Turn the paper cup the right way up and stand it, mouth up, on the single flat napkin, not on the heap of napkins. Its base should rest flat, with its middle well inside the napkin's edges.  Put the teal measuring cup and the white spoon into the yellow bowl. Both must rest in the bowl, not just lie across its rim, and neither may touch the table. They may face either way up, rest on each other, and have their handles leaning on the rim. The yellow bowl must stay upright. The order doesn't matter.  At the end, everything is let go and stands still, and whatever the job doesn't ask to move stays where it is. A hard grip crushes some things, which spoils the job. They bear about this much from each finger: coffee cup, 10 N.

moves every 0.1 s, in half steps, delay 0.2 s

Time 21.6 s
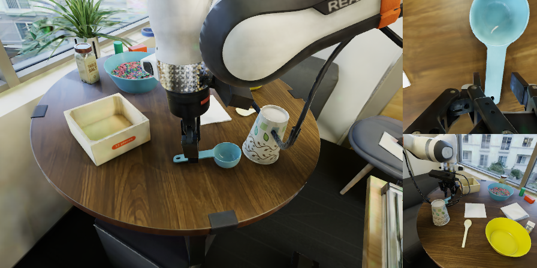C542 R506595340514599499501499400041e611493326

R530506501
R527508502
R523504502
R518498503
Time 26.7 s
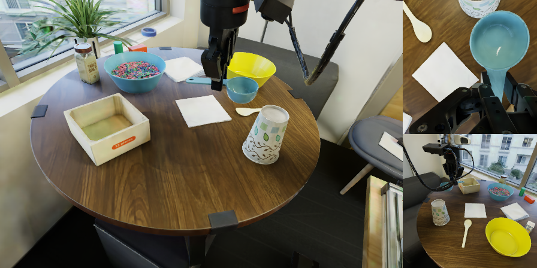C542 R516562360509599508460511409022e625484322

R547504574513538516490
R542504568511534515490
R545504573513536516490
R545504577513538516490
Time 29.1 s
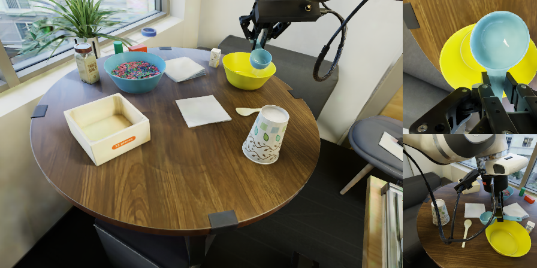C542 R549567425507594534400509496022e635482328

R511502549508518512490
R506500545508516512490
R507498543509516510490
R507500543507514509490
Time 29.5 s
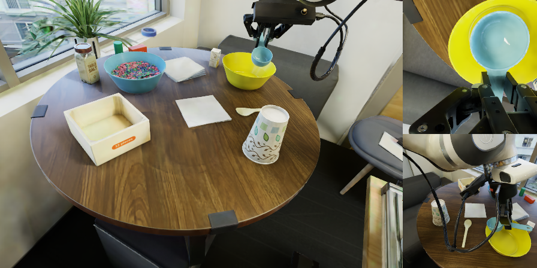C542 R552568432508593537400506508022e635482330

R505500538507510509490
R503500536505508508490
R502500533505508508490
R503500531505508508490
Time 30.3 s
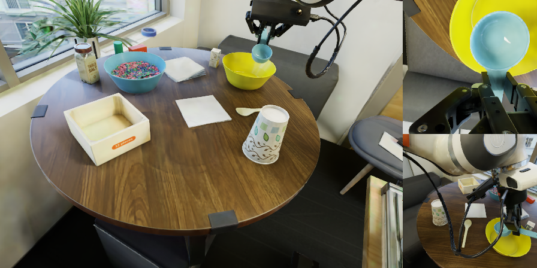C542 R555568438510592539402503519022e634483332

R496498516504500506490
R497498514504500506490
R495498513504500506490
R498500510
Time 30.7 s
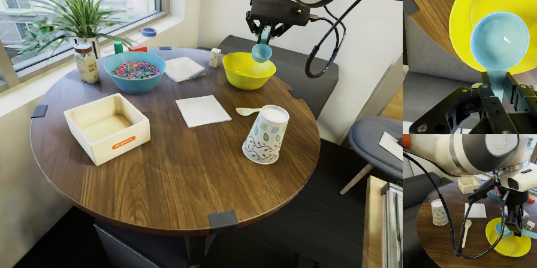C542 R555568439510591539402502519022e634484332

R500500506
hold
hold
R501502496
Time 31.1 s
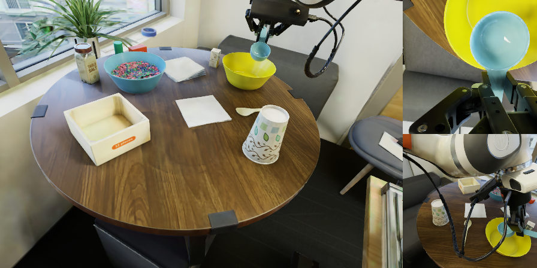C542 R554568441508591540402500519022e634484333

R502502494
R502502494
R502502494
R501500496
R501498496
R501498496
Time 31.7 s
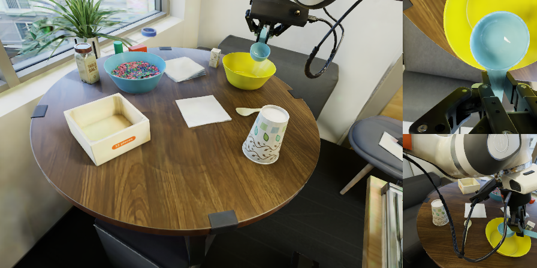C542 R554568441508591540402500519022e634484333

R501498496
R501520496
R502542494
R500560494
R500566496
R498562499
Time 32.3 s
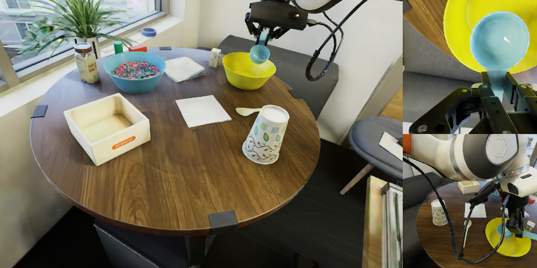C542 R555572440508591541402500519022e633484333

R499546504
R498536506
R500528506
R500526506
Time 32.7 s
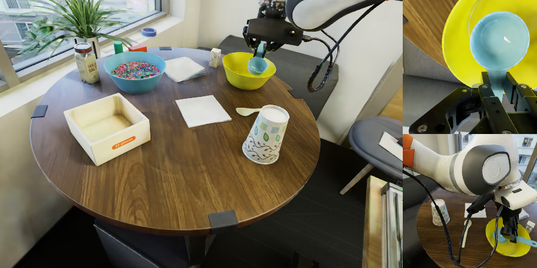C542 R555580439508591540402500519022e632484334

R500522506
R499522508
R497522507
R497524507
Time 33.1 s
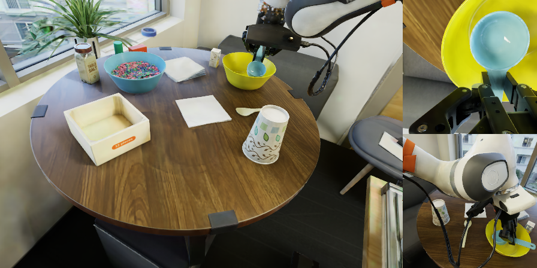C542 R555583438508591540402500519022e632485335

R497522507
R499518508
R499512508
R499506508
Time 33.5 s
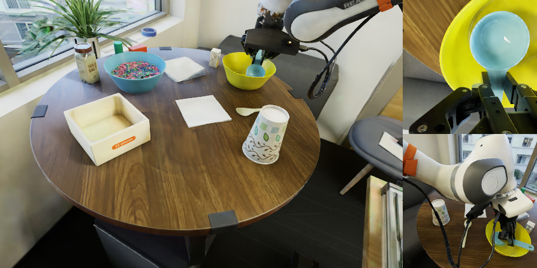C542 R555585438508591540402500519022e631485335

R499504508
R497504507
R497504507
R497504507
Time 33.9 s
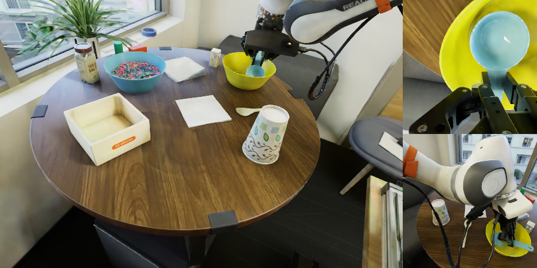C542 R555586438508591540402500519022e631485335

R496502505
R496498505
R494496504
R495496502
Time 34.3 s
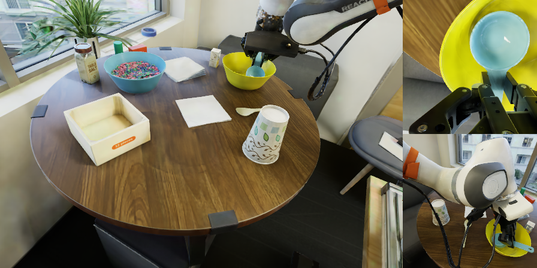C542 R555587439508591540402500519022e631486336

R497498501
hold
hold
hold
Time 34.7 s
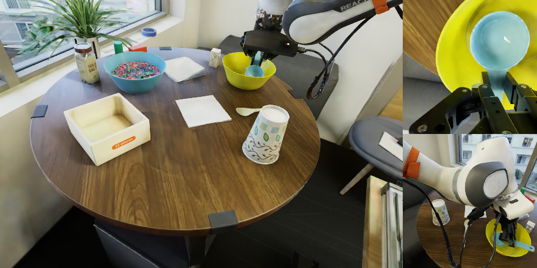C542 R554586439508591541402500519022e631486336

R503500499498500499515
R503500499500500500515
R501500498500500500515
R501500498498500499508
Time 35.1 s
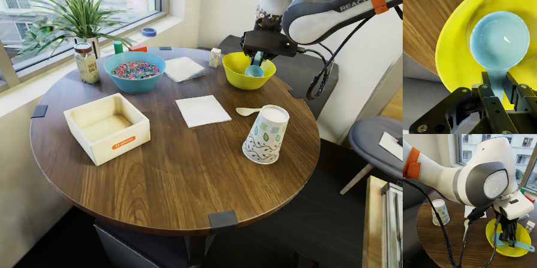C542 R554586439508591541402500519028e631486336

hold
hold
hold
hold
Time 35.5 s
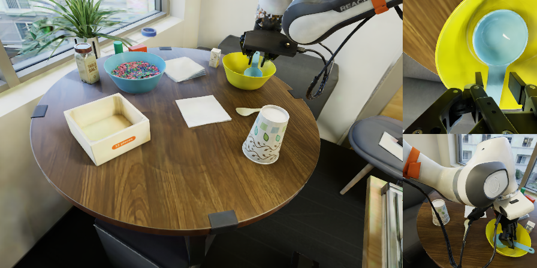C542 R554586439508591541402500519037e631486336

hold
hold
hold
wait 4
R497470490497506503495
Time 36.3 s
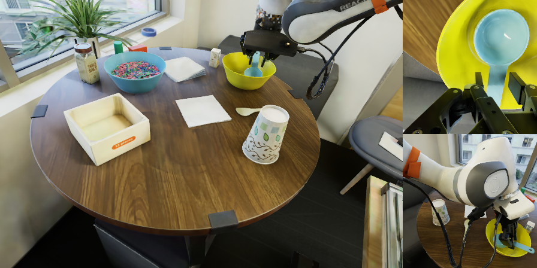C542 R555586439508591540402500520037e631486336

R498440482496514505495
R497416463493528508500
R496404443489538511500
R498428426489548513500
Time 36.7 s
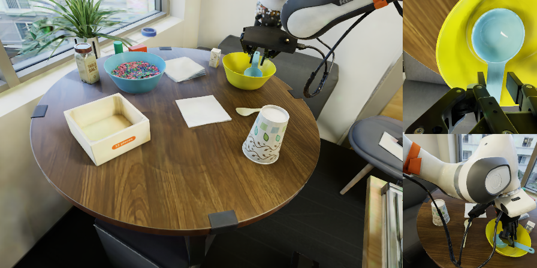C542 R554582438509592537403499525032e631485335

R499456418488552515500
R503484415488556515500
R504502416488556515500
R506508417488558515500
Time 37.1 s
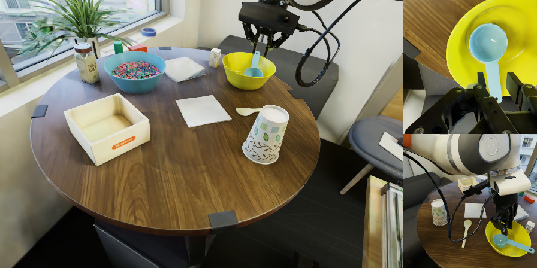C542 R553573428511595528411496546032e633483331

R510508414488558515500
R512508413488558515500
R516506410490558515500
R517504410491558513500
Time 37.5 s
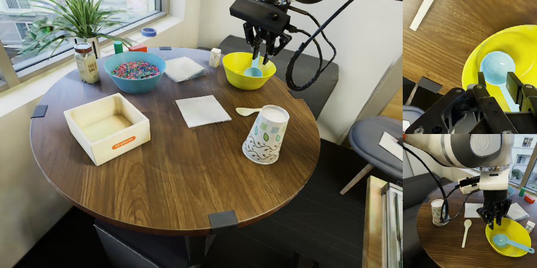C542 R551575416510598517427495569032e634482329

R518504408491558513500
R519504413491556513500
R519504422491550512500
R520504433492544510500
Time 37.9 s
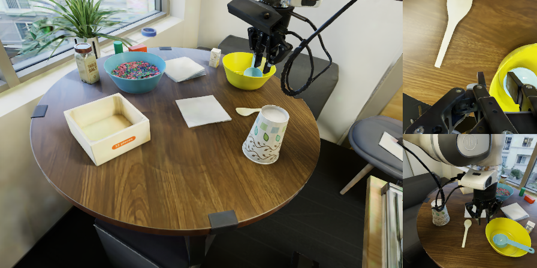C542 R550576405507599508448497585032e636481326

R521502452495532507500
R520502460498528506500
R518502464498524506500
R517504466498524506500
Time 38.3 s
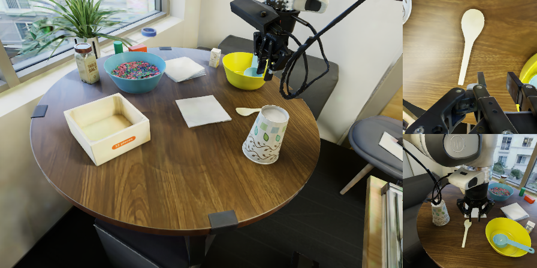C542 R550576397504600503462499593032e639480323

R515502467500522504500
R513502471500522504500
R513502471500520504500
R513502473500520506500
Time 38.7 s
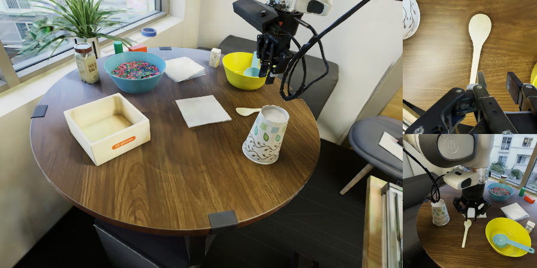C542 R551576394503600500470501595032e640479322

R512502479500516504500
R514502486502514505500
R512502490503510503500
R512502492505510504500
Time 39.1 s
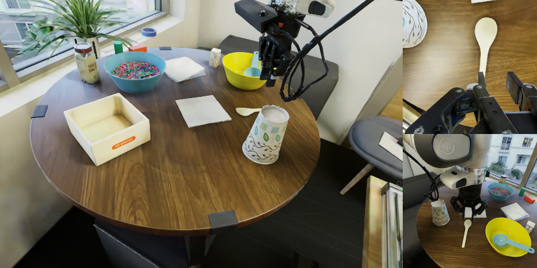C542 R551576391502600498474502597032e641479321

R511502494505508504500
R510502495505508504500
R508500497505506504500
R504500500504504501500
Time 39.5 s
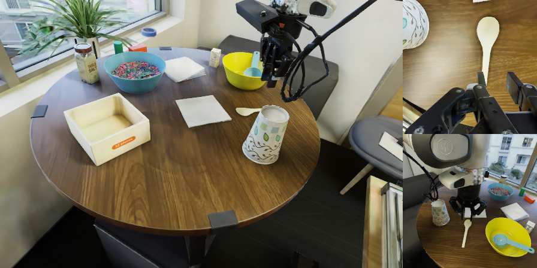C542 R552577390502600498476502597032e642479320

hold
R500502504
R500502506
R502502507
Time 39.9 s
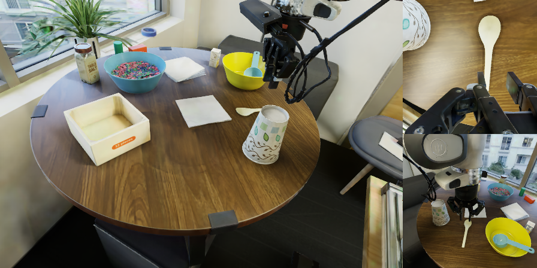C542 R552576389500600499478501598032e644478319

R502502507
R500502506
R500502506
R499502504
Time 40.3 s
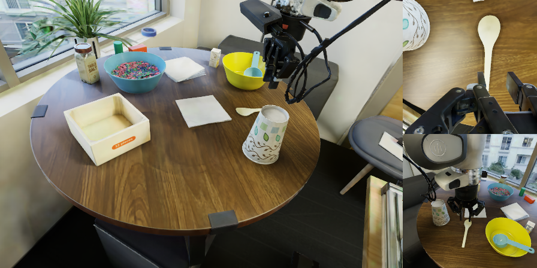C542 R552577389500600499479501598032e644478318

R499502504
R499502504
R499502504
hold
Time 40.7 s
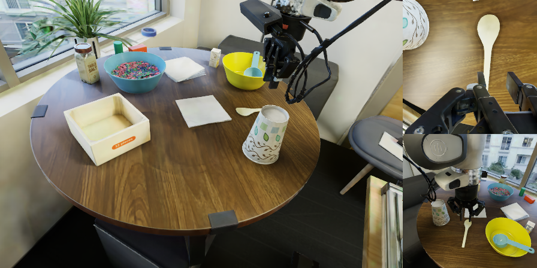C542 R553577390501600500478500598032e644478319

hold
R497498503
R497496503
R497496503
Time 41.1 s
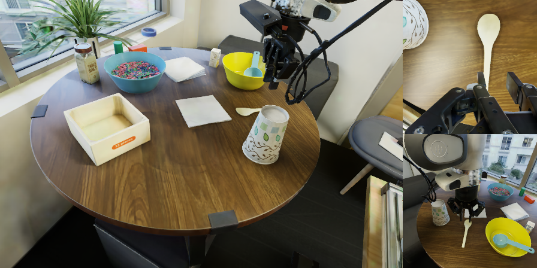C542 R553577390501600500478500598032e644478319

hold
hold
hold
hold
hold
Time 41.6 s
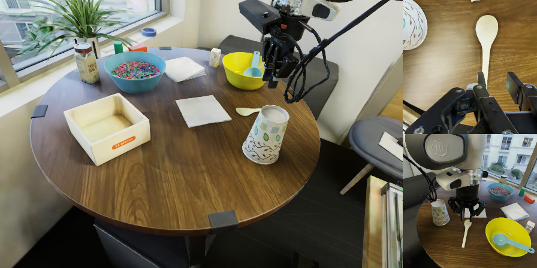C542 R552577390501600500478500598032e643478320

hold
R501530498
R501558498
R501582498
R503590499
R503582497
R505564498
R503548497
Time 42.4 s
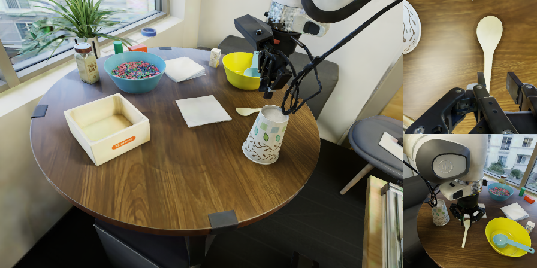C542 R552588391502600499478502598032e640479322

R505538498
R506532496
R506528496
R506526496
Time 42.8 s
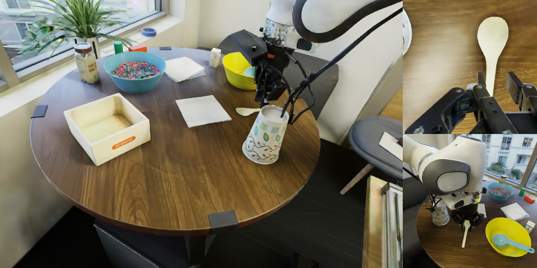C542 R552595391502600499478502598032e637480324

R506524496
R506524496
R506524496
R506518496
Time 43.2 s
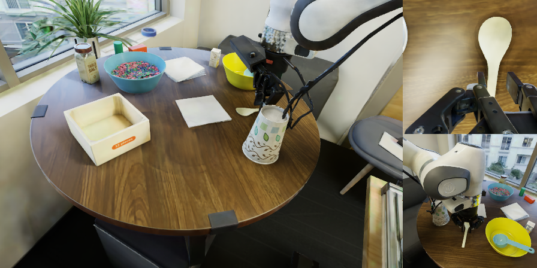C542 R552598391502600499478502597032e636481325

R506512496
R505508498
R505504498
R506504496
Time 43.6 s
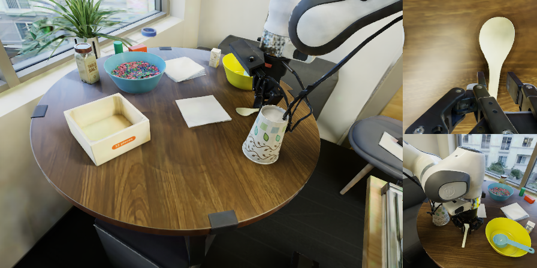C542 R551599391502600499478502597032e636481325

R506500496
R506498496
R506498496
R504498495
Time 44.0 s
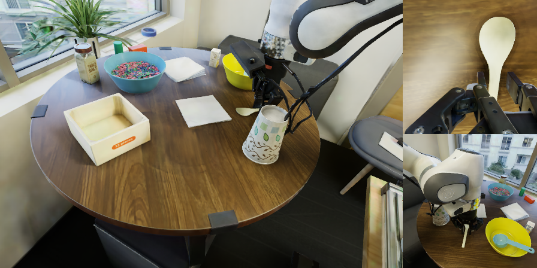C542 R552600391501600500478501597032e636481325

R503498497
hold
hold
hold
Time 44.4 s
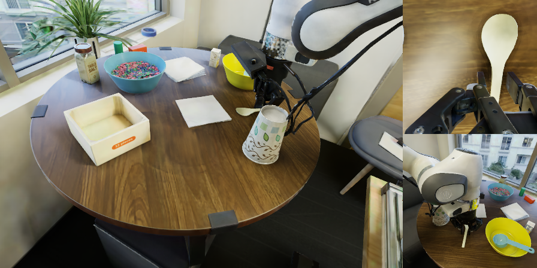C542 R553600390501600500478500598032e637481325

hold
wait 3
R497498501500500500468
R497498501500500500468
R497498501500500500471
